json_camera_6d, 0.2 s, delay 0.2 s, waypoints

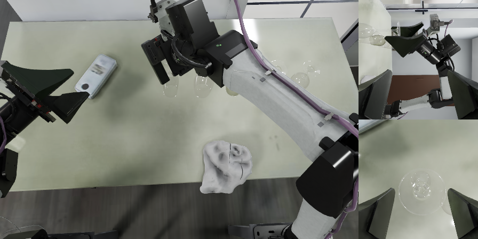R -21 -146 649, -44 -27 85, 80 -55 24, 82. L -218 -71 521, 63 -72 30, 2 -37 -93, 86. Camera 718, 2 -37 -93
{"right": {"position": [-0.021, -0.146, 0.649], "rotation": [-0.409, -0.788, -0.459, 0.797, -0.554, 0.241], "gripper": 0.082}, "left": {"position": [-0.218, -0.071, 0.521], "rotation": [-0.776, -0.591, 0.223, 0.015, -0.370, -0.929], "gripper": 0.086}}

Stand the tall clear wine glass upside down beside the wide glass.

{"right": {"position": [0.054, -0.129, 0.579], "rotation": [-0.321, -0.824, -0.467, 0.867, -0.454, 0.204], "gripper": 0.082}, "left": {"position": [-0.218, -0.072, 0.522], "rotation": [-0.773, -0.593, 0.225, 0.017, -0.374, -0.927], "gripper": 0.087}}
